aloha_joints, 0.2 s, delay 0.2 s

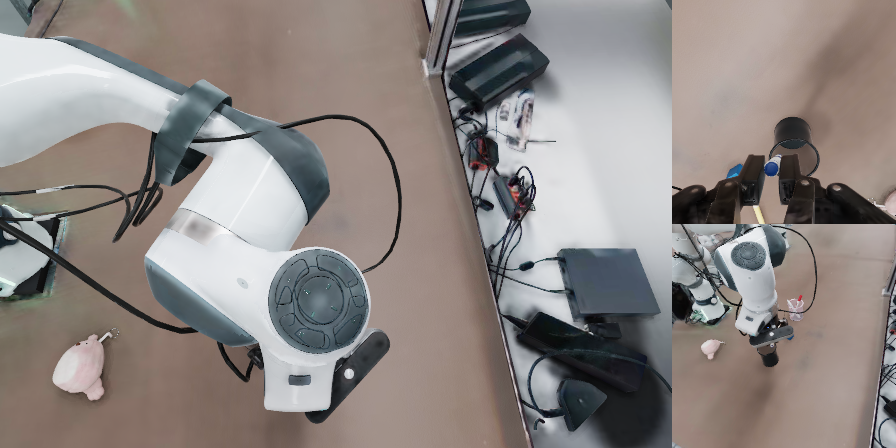R joints -10 31 -20 -81 15 97 17, 589 -248 233, -15 19 -97, -74 -67 -1, 12. Camera 648 -402 863, 3 45 -89, 100 -7 0
[-0.179, 0.540, -0.350, -1.410, 0.266, 1.689, 0.290, 0.19]

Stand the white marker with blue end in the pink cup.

[0.123, 0.204, -0.348, -1.859, 0.090, 1.962, 0.735, 0.00]
